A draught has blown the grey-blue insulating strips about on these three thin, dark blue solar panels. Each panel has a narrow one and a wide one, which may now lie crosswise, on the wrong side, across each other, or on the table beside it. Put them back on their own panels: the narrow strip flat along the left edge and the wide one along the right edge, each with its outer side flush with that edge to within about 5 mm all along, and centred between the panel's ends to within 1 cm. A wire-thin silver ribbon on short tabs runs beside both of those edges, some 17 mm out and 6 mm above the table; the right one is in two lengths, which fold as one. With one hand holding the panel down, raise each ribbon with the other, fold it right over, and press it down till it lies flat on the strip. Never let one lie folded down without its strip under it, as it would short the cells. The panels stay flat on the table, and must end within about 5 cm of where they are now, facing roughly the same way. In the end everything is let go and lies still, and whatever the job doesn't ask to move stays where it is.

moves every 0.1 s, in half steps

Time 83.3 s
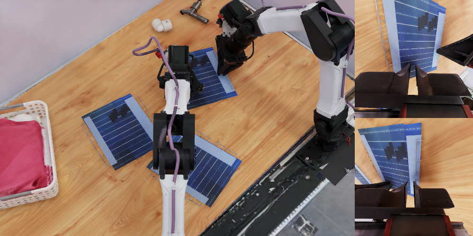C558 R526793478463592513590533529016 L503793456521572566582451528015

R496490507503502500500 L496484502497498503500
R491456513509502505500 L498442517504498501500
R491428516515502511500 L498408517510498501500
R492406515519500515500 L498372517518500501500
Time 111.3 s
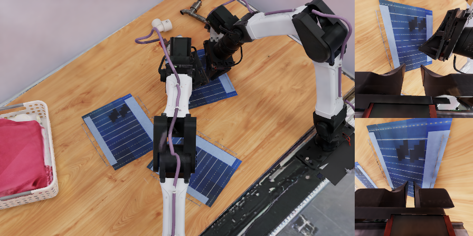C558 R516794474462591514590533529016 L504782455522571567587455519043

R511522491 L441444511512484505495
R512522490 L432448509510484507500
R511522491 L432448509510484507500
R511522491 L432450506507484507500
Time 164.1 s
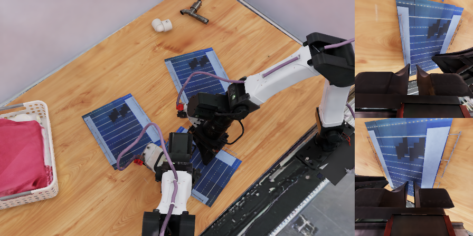C558 R510794397462592487555533577016 L499789374496588547551461576017

R509524502503502494500 L499520501
R509524502503502494500 L499518499
R509524502503502494500 L499518499
R509524502503502494500 L498522496493498502500
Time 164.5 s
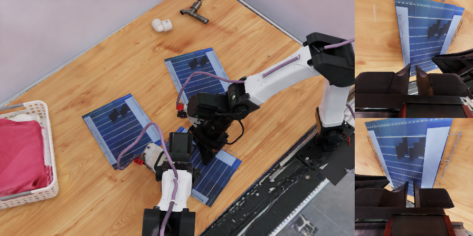C558 R510794397462592487555533577016 L499789374497588547551461577016

R509524502503502494500 L498526493490498502500
R509524502503502494500 L497530492489500503500
R509524502503502494500 L498528490490500502500
R509524502503502494500 L495524490490500502500
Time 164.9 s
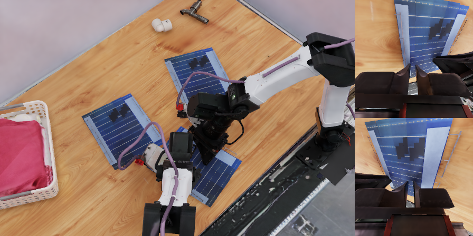C558 R510794397462592487555534577016 L500791375497589546551462577016

R510524504503502494500 L495520487490500502500
R501494501503502503500 L495494493501500501500
R493464502502502510500 L497466500510500501500
R492438500502502515500 L496444502518500501500
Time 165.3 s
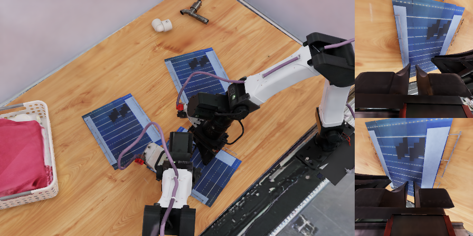C558 R510794397461591487555534577016 L500789376497587549551459576016

R489412501503502524500 L496432502523500499500
R489404501501502525500 L501456499510500501500
R492414503501502523500 L504486496496500502500
R514434521503502508500 L508512497486500504500
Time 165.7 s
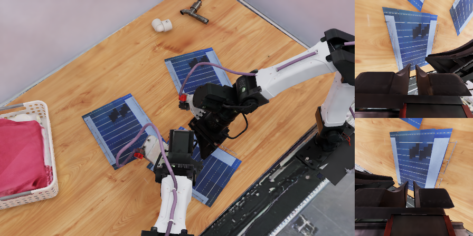C558 R508783396451586487550540577016 L501780378499581559551450570016

R536448538504504496500 L508526494480498504500
R552464556504502487540 L505530494480498504500
R554472563504502487540 L503528497482496505500
R546478553504500490540 L498524496486496506500
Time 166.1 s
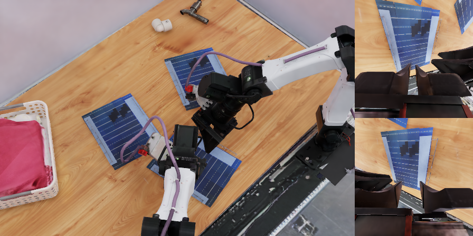C558 R514781404457590490555535576056 L503781379500584555551453572016

R532494527501498490534 L498524496486496506500
R522506509500496492529 L497526494486496506500
R513514501498496493515 L494526495486496506500
R510512501497498494500 L494524492486498506500
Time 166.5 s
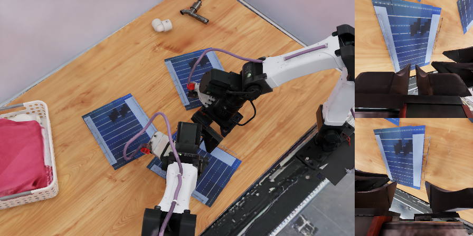C558 R517783406460591490555532577087 L505782380500585552551455574016

R509516502497500494500 L491528489488498508500
R506512503 L491532489489498506500
R502512504499500499500 L490536488489498506500
R499512504499500499500 L488540489489498506500
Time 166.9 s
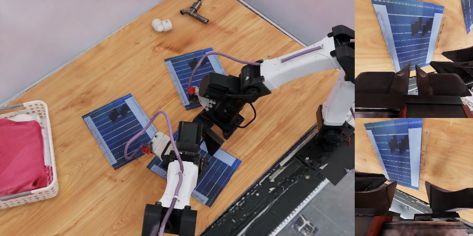C558 R518786405463592489555531577087 L505783380499586551551457574016

R496512504499500499500 L488542489489498506500
R496512504499502499500 L488544489492498506500
R496506504 L490538488492498506500
R497500506 L488534486492498506500
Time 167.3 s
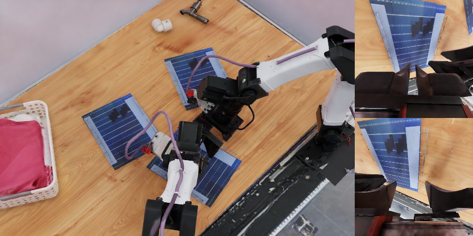C558 R518789405465593489556530577087 L505785381499586550551457574016

R496494504 L488534484492498506500
R496494504 L488534484492498506500
R497494506 L488532484492498506500
R497494506 L488534481489498506500
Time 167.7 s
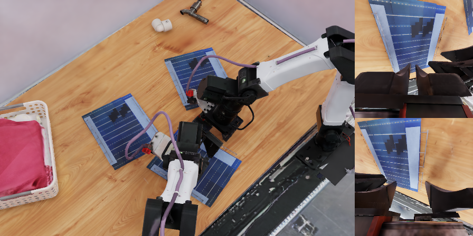C558 R518789406465593489556530577087 L505786381499587550551458575016

R499494504 L488530481489498506500
R499494501 L491518489493498505500
R499494499 L493508493
R499494499 L497502497
